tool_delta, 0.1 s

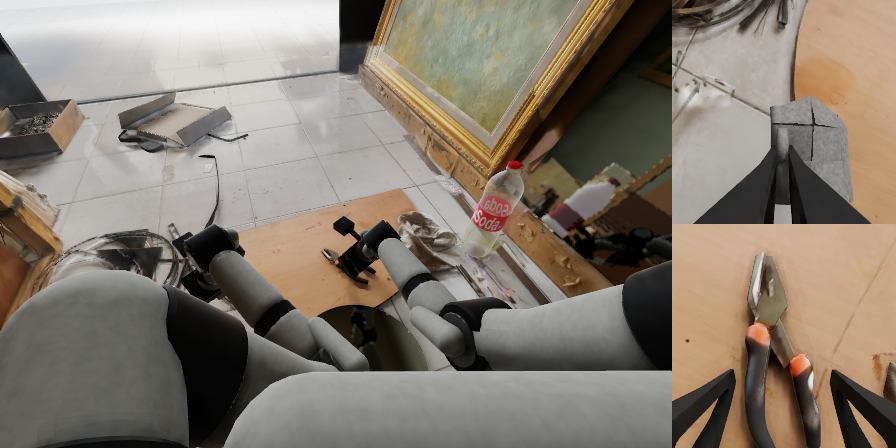R 48 691 519, -32 89 32, 70 -1 72, 75. L -278 597 375, -30 91 29, 69 -1 73, 9. Base. Camera 731, 0 72 69, 100 0 0

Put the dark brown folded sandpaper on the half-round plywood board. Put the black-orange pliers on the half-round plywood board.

R510501478500500500501 L500500500500500500491
